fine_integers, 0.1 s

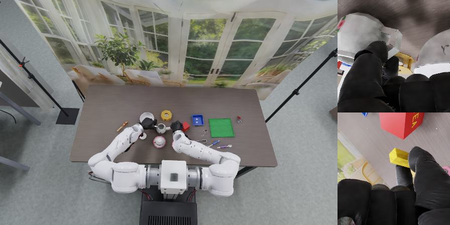R 450 -45 111, 27 4 -96, -95 -14 -27, 9, tips 17 -131 191, 17 -154 185, -3 -123 118, 10 -123 107, 24 -121 99. L 476 134 58, -5 -71 -70, 100 -8 0, 8, tips -13 131 192, -16 149 190, -28 122 116, -12 121 111, 6 120 103. Camera -155 36 1408, 49 -1 -87, 2 -100 2
44970,-4528,11094,-22137,19061,-2713,887,1701,-13115,19053,1723,-15365,18529,-256,-12300,11848,998,-12338,10745,2356,-12052,9924,47626,13361,5850,18334,16944,-7616,832,-1321,13085,19213,-1581,14857,18953,-2752,12239,11644,-1187,12064,11131,614,11957,10342

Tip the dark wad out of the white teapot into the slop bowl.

45035,-4005,10629,-22142,19062,-2705,0,1652,-13173,19045,1716,-15383,18541,-256,-12300,11848,998,-12338,10745,2356,-12052,9924,47526,13358,5659,18371,16986,-7639,0,-1325,13102,19202,-1579,14859,18954,-2752,12239,11644,-1187,12064,11131,615,11956,10344
